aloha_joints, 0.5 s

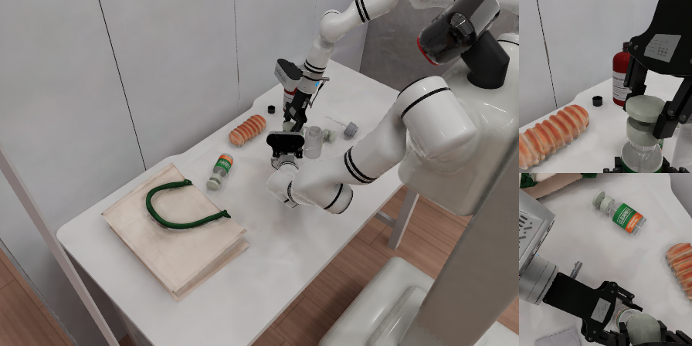R joints 95 98 -2 39 137 -45 -212, 439 6 120, 14 27 -95, 92 -40 2, 37. L joints -31 -115 132 33 10 32 -40, 436 14 45, 57 -71 -42, -78 -63 0, 45. Camera -168 789 974, 47 -50 -73, -73 -68 0
[-0.539, -2.006, 2.298, 0.572, 0.169, 0.553, -0.689, 0.71, 1.655, 1.714, -0.038, 0.678, 2.385, -0.783, -3.709, 0.59]

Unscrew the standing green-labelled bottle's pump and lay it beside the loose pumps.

[-0.539, -2.006, 2.298, 0.572, 0.170, 0.553, -0.688, 0.61, 1.661, 1.697, 0.048, 0.572, 2.415, -0.944, -3.947, 0.48]
